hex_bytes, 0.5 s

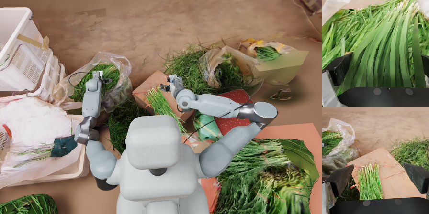R 26 905 694, -27 55 79, 95 1 33, 89. L -492 1151 925, -8 66 75, 99 10 2, 100. Camera 1505, -2 87 49, 100 2 0

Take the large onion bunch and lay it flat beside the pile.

8008008008008008001BA8878368B15AD82D8CB028
